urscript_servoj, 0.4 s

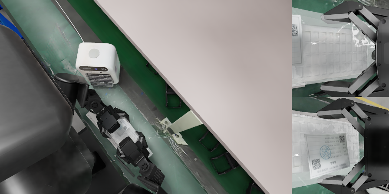R joints 41 -26 13 -128 31 10 66, 135 -69 91, -3 71 -71, 100 4 0, 88. L joints 13 38 -56 -137 -25 53 -41, 136 -10 85, 3 -60 -80, -100 -4 0, 94. Camera 191 -128 841, 17 21 -96, 78 -63 0
servoj([0.7149, -0.4549, 0.2312, -2.2375, 0.5477, 0.1733, 1.1591]) # right
rq_move(44) # right
servoj([0.2277, 0.6703, -0.9760, -2.3833, -0.4451, 0.9185, -0.7121]) # left
rq_move(30) # left

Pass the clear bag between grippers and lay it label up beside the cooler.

servoj([0.7149, -0.4549, 0.2301, -2.2375, 0.5487, 0.1744, 1.1554]) # right
rq_move(60) # right
servoj([0.2317, 0.6720, -0.9706, -2.3768, -0.4338, 0.9034, -0.7094]) # left
rq_move(68) # left
